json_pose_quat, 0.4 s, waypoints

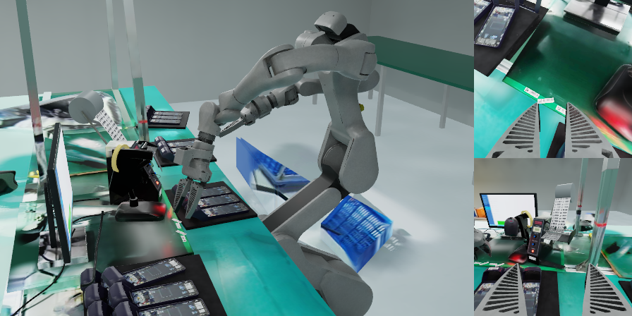R 355 -244 219, 93 4 -36, 4 -100 0, 119. L 581 111 66, 39 18 -90, 44 -90 1, 49. Camera 960 1691 841, -32 -88 -34, -94 34 0
{"right": {"position": [0.355, -0.244, 0.219], "rotation": [0.011, -0.823, -0.016, -0.567], "gripper": 0.119}, "left": {"position": [0.581, 0.111, 0.066], "rotation": [0.044, -0.950, -0.222, -0.214], "gripper": 0.049}}

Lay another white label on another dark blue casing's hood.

{"left": {"position": [0.593, 0.136, 0.025], "rotation": [0.056, -0.941, -0.262, -0.206], "gripper": 0.050}}
